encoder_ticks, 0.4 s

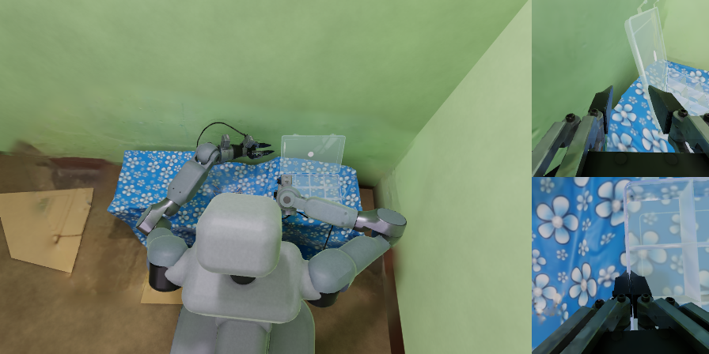R joints -1 43 -56 121 121 -16 75, 452 -104 72, 50 4 -87, 10 -99 1, 2. L joints 26 -59 4 -82 -40 25 42, 611 -28 208, 38 -89 -24, -89 -42 16, 40. Camera -127 -49 1235, 49 2 -87, 9 -100 3
2039,2541,1416,3427,3421,1860,2904,2,2342,1374,2093,1117,1595,2337,2529,40

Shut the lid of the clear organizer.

2056,2540,1387,3421,3415,1874,2894,0,2327,1378,2121,1122,1575,2326,2511,41
